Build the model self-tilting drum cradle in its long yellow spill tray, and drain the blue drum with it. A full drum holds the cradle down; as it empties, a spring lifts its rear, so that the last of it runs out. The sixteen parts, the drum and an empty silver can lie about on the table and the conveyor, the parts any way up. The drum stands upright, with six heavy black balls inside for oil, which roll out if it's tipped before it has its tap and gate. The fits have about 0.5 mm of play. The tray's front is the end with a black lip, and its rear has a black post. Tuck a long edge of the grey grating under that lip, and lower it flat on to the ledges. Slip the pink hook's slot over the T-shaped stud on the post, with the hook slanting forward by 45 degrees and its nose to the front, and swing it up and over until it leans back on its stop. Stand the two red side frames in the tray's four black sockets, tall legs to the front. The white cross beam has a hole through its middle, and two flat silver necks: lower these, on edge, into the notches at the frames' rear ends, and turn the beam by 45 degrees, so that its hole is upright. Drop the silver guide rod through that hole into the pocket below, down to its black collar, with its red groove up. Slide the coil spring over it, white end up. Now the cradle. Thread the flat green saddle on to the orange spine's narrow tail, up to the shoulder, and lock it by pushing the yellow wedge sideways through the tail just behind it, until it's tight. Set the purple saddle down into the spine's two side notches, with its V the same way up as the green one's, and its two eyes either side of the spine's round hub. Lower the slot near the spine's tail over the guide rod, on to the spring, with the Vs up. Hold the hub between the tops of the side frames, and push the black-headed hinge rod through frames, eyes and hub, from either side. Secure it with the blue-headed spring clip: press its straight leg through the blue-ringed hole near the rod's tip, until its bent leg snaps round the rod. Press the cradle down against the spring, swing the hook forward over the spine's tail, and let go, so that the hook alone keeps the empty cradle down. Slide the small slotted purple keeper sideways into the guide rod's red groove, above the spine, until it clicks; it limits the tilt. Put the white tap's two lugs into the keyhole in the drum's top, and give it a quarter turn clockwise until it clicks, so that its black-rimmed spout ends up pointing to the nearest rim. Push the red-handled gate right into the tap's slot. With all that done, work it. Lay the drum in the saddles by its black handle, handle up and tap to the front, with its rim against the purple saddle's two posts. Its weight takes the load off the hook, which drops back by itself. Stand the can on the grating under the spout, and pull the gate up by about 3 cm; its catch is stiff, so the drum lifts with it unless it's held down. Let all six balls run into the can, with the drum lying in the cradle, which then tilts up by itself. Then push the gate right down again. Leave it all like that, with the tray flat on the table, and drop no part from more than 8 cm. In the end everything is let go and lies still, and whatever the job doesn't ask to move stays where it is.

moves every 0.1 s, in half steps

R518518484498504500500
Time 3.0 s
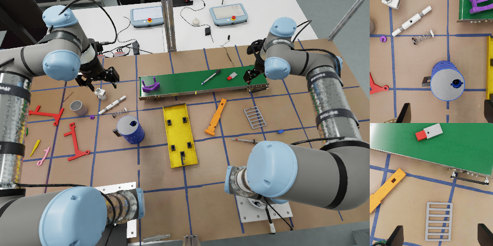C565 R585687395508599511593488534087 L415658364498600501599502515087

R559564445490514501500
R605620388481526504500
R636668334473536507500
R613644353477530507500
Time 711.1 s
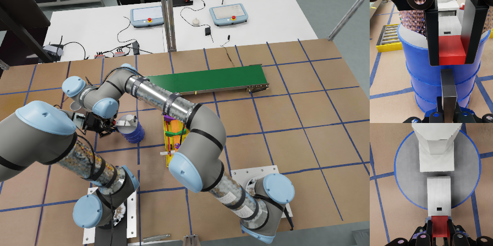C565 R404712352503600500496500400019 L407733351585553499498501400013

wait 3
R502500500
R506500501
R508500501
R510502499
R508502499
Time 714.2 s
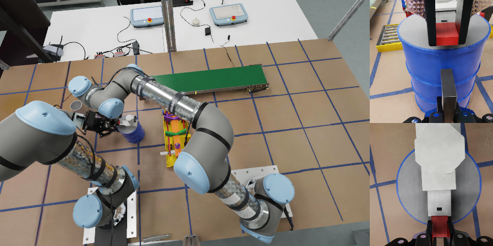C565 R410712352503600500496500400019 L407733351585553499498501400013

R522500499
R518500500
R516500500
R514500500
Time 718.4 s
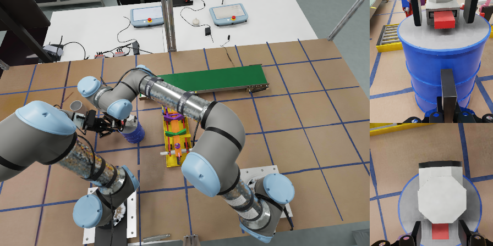C565 R418712352503600500497501400048 L407733351585553499498501400013

R498464500
R496454500
R496448500
R496444498
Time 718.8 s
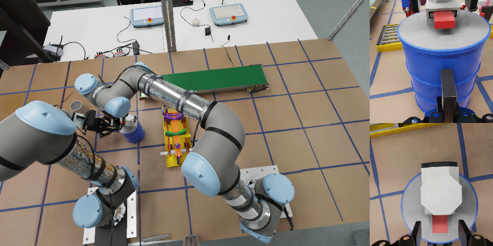C565 R418708352504600500497500400048 L407733351585553499498501400013

R496444498
R496448498
R498458500
R498470500
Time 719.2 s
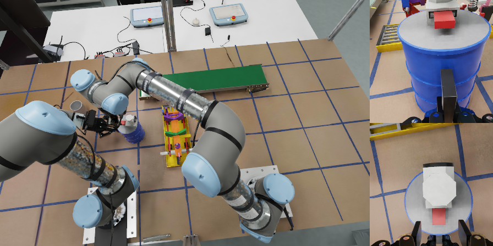C565 R417703352504600500497500400048 L407733351585553499498501400013

R500480500
R500486500
R500488500
R500490500
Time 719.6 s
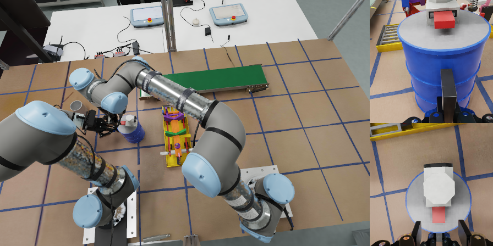C565 R417701352504600500497500400048 L407733351585553499498501400013

R500494500
hold
hold
hold
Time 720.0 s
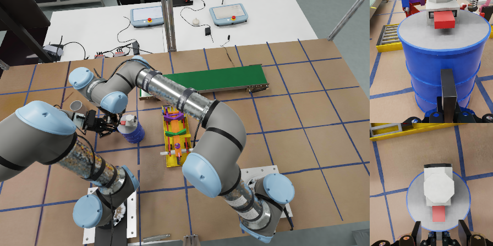C565 R417700352503600500497501400048 L407733351585553499498501400013

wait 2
R498476500
R498426500
R500400500
R500412498
R502438498
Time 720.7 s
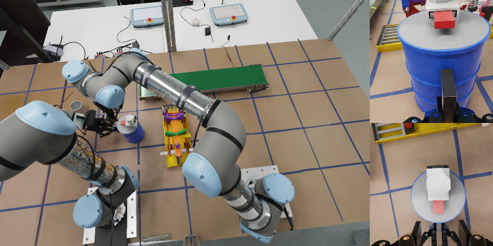C565 R417692352503600501497501400048 L407733351585553499498501400013

R502468498
R500486498
R500496500
hold
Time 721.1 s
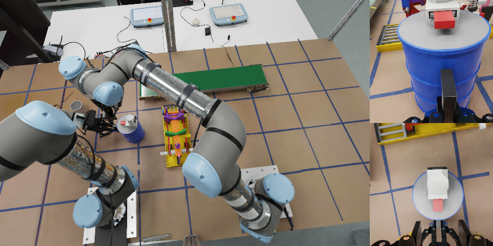C565 R417687352503600501497501400048 L407733351585553499498501400013

hold
hold
hold
hold
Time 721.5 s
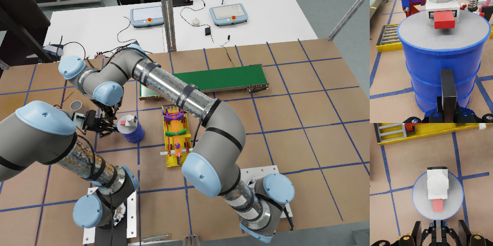C565 R417688352503600500497500400048 L407733351585553499498501400013

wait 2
R512502501496502500500
R539506507482510496500
R583508510463520493500
R629502514441534491500
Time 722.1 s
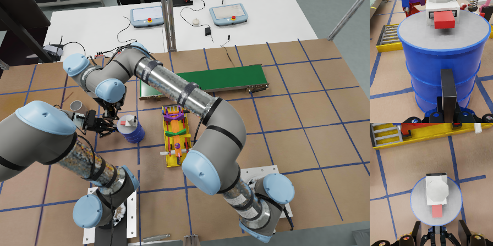C565 R421689352505600493493494400048 L407733351585553499498501400013

R668486513418548492500
R689462507402562494500
R691432506391574499500
R676402508389584504500
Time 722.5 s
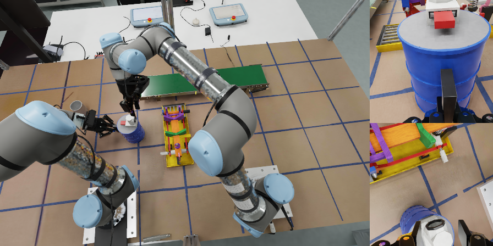C565 R443687354502590456471458414048 L407733351585553499498501400013

R651378515392590509500
R624368526402590512500
R595374534418582512500
R564398534438564510500
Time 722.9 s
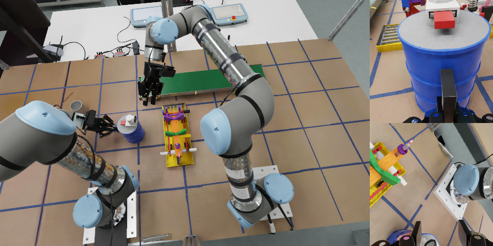C565 R459673356477564426448428454048 L407733351585553499498501400013

R541428527461542507500
R522456517477526503500
R513474510490514503500
R507486505496506501500
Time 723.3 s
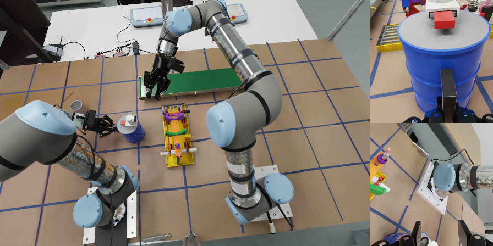C565 R462666358466554423445422471048 L407733351585553499498501400013

R504492502
R502494500
R502496500
hold
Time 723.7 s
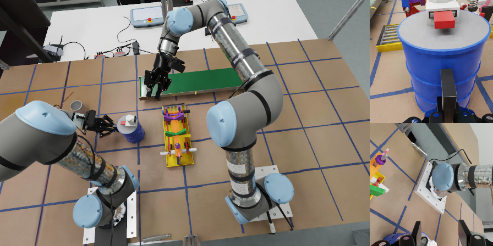C565 R463665359465553423445422472048 L407733351585553499498501400013

hold
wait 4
R513532524488508499500
R551610579458526499500
R603706642419552500500
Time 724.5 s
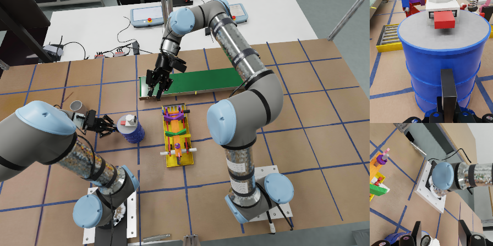C565 R465669362462549421444420478048 L407733351585553499498501400013

R599692631424548499500
R580652601439540501500
R612684617427554503500
R638710624417566506500
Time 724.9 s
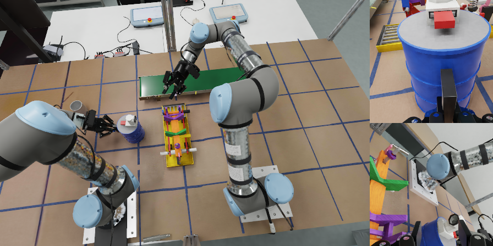C565 R477691377446524420443419514048 L407733351585553499498501400013

R620680604429556505500
R612660589435552506500
R576606554457536505500
R546566532471522502500
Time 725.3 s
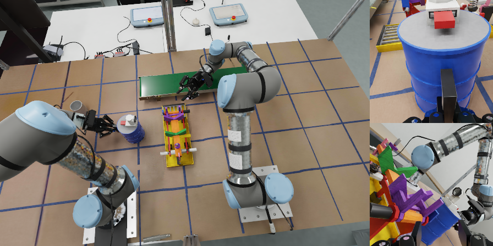C565 R489710388430504429451426545048 L407733351585553499498501400013

R526538517484512502500
R513520508492506501500
R506512503496504501500
R502508500
